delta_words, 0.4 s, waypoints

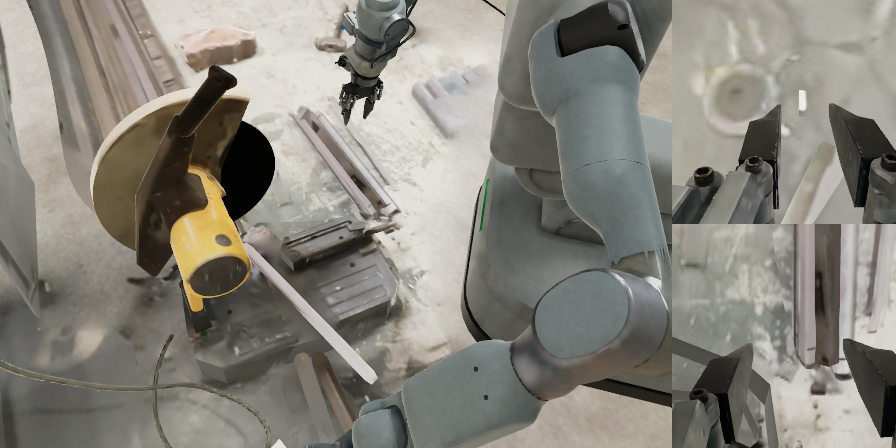R 45 808 1013, -13 98 15, 87 4 50, 51. L -107 981 207, -59 79 -17, -28 0 96, 26. Camera 1096, 0 76 65, 100 0 0

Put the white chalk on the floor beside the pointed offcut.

R right 0 open 1 L right 4 up 6 away 5 cw 1 open 1
